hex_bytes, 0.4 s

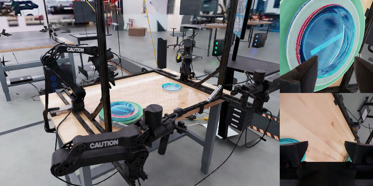R 339 450 1395, -11 74 -66, -12 -67 -74, 80. L -165 445 1106, 53 77 -35, 65 -63 -41, 34. Camera 611, 0 41 91, 100 0 0

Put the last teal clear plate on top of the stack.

76A7A183688E7C27B90008008057FC7FC7FF7F5905
